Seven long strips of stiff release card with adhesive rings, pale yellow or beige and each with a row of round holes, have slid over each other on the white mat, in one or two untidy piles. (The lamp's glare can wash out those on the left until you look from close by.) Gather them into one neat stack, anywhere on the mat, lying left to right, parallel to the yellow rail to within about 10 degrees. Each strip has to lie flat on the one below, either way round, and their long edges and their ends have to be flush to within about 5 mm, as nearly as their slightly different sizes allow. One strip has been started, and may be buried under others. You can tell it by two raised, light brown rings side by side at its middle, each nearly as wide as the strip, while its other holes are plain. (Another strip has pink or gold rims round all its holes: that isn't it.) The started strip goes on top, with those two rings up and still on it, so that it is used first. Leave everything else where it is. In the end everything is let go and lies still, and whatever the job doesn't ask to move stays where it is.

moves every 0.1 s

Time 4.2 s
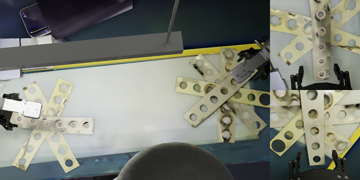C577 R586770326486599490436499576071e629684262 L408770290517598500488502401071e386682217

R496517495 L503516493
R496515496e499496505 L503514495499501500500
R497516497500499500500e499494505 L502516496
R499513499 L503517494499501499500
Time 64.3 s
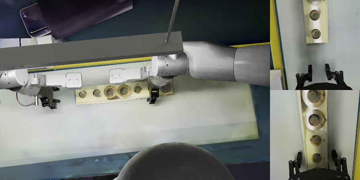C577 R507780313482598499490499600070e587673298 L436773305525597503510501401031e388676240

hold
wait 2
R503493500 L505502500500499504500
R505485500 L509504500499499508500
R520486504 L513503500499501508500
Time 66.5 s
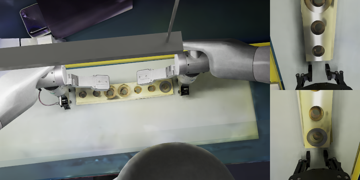C577 R533782316500600500488500599032e594667296 L444781306501600501512501401031e395680254

R501506501 L500507498
R501505501 L500506498
R500503501 L500504499
R500503500 L500503499
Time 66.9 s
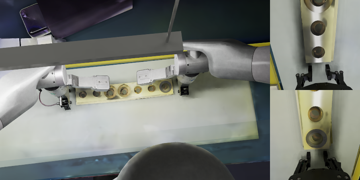C577 R533783316500600500488500599030e594667296 L444783306501600501512501401031e396681254

R501503499 L500503499
R501503499 L500503498
R501503499 L500503498
R501503499 L500503499
R501503499 L500503498
R501503499 L500503498
R501503499 L500503499
R501503499 L500503499
R501503499 L500503498
R501503499 L500503498
R501503499 L500503498
R501501499 L500500498
R501498499 L500497499
R496499499 L504498499
R493500500 L507499500
R492500501 L509500500
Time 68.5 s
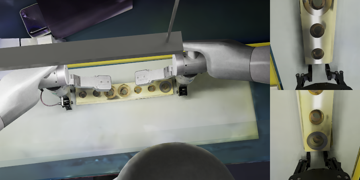C577 R532783316500600500488500599030e593668297 L445782306501600501512501401031e396681255

R493500500 L509500500
R492500500 L508501500
R492500500 L509501500
R494500500 L507500500
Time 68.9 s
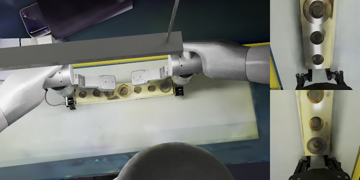C577 R529783316500600500488500599030e591668297 L448782306501600501512501401031e397682256

R496500500 L505500500
R496500500e495495502 L504500500
R496500500e496495502 L504500500
R496500500 L504500500
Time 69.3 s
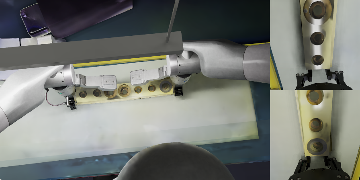C577 R529783316501600500489500599030e589668298 L448782306500600501513501401031e397682256

R496500500 L503500500
R497500500 L503499500
R497500500 L503499500
R496500500 L503500500
R496500500 L503500500
R497500500 L503499500
R497500500 L503499500
R496500500 L503499500
R496500500 L503499500
R497500500 L503499500
R497500500 L503499500
R503499501 L496499499
R510498502 L490498499
R509498502500500501540 L490498499500500501540
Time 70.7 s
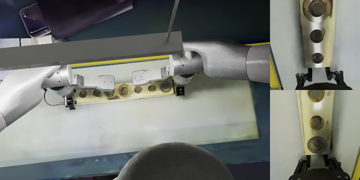C577 R530783316500600500488500599037e591667297 L447782306502600501512501401036e397682255

R505499503501500500540 L494499499500499502540
R502499502501500500528 L497500499500499501528
R501499501500500500509 L498500499500500500510
R501499502 L498500499
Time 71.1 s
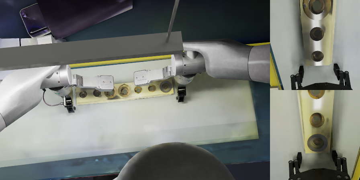C577 R531783316500600500487500599071e591667297 L447782306501600501512501401070e396681255

R501499502 L498500500
R500499502 L498501500
hold
R495500500 L504501500
R490501499 L509501501
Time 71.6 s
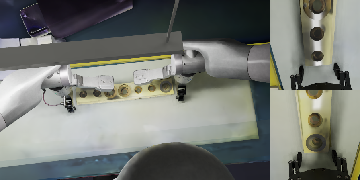C577 R530783316500600501488499599071e591666297 L447782306500600501512501401070e397681255

R488501498 L511501501
R492501498 L507501501
R494501499 L506501501
R493502499 L507501501
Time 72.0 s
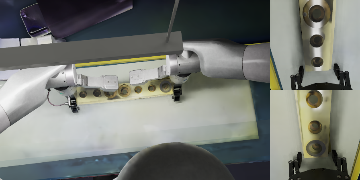C577 R528783316500600501488499599071e589667298 L450782306500600501512501401070e398682257

R491502498 L508501502
R491501497 L508501502
R493501498 L507500501
R496501499 L504500501
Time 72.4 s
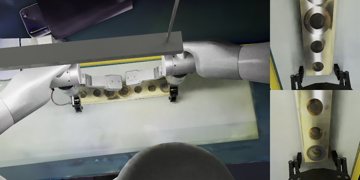C577 R525783316500600501487499599071e587668298 L452782306500600501512501401070e399683259

R498501499 L502500501
R498501498500500500478 L501500500500500500478
R498501498500500500478 L501500500500500500478
R499501499500500500486e497497501 L501500500500500500485
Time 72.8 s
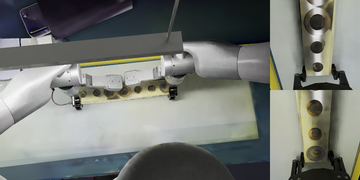C577 R525783316500600501488499599056e587668299 L452782306500600501512501401056e399683259

R500501499500500500494e497497501 L501500501500500500493
R500501500500500500494 L501500501500500500493
R500501499500499500494 L501500500500500500493
R500501499500499500504
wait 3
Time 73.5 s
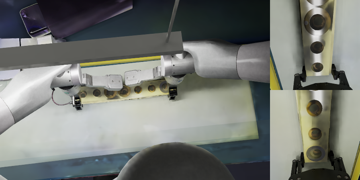C577 R525783316500600501488499599056e586668299 L452782306500600501512501401056e399683259

R500501499500500500516 L501500500500500500516
R500501499500500500516 L501500500500500500516
R500501499500500500511 L499500500500500500511
hold
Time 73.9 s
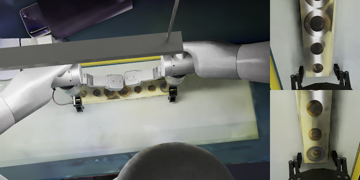C577 R525783316500600501488499599070e586668299 L453782307500600501512501401070e400683259

hold
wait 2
R500494500 L500494500
R500488500 L500488500
R500489502 L500491501
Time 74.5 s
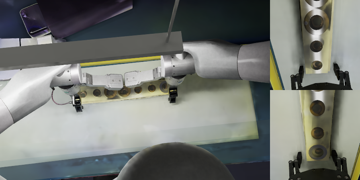C577 R524781315500600500487500599070e586667299 L453780306500600501512501401070e399682259

R500494503 L500496501
R501498502500500500475 L500499500500500500475
R501498502500500500475 L500499500500500500475
R500498503501500500484 L500499500500500500483
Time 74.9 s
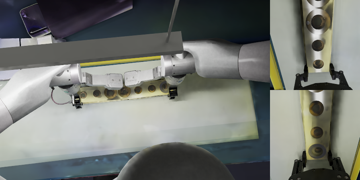C577 R524781315500600500487500599048e587666299 L453780306500600501512501401048e399682259

R501498503
R501499502
R501499502
hold
R500500501500500500524 L500500500500500500524
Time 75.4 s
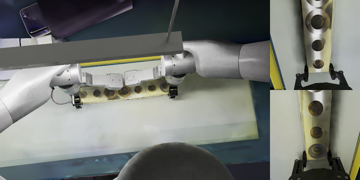C577 R524780315500600501487499599051e587666299 L453779306500600501512501401051e399682259

R500500500500500500524 L500500500500500500524
R500500500500500500515 L500500500500500500516
hold
hold
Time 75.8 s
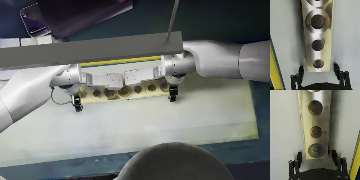C577 R525780315500600501487499599070e588665298 L453779306500600501512501401070e398681258

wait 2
R501492500499500506500 L499492500500500494500
R502484500499500512500 L498484500501500488500
R508479502499501513500 L492480501502499487500
R511478501499501513500 L490479500501499487500
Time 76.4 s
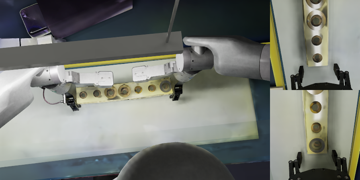C577 R525774315484599499487499599070e598662294 L452773306517599502512500401070e393679250

R512480503499501512500 L489480500501499488500
R512482502499501511500 L489482501502499490500
R507490501500500506500 L494490500501499495500
R503497500 L498497500
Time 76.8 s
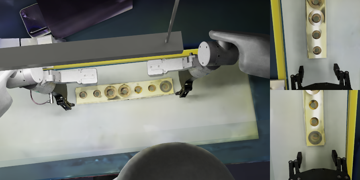C577 R529768316472596498488499599070e608660288 L448767306527596504513501401070e389676242

hold
hold
hold
hold
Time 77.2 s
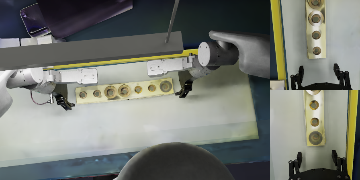C577 R529768316472596498487499599070e608660288 L448767306527596504513501401070e389676242

hold
hold
hold
hold
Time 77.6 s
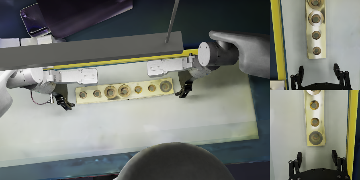C577 R529768316472596498487499599070e608660288 L448767306527596504513501401070e389676242

hold
hold
hold
hold
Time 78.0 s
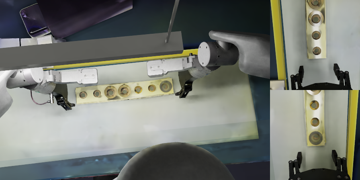C577 R529768316472596498487499599070e608660288 L448767306527596504513501401070e389676242

done
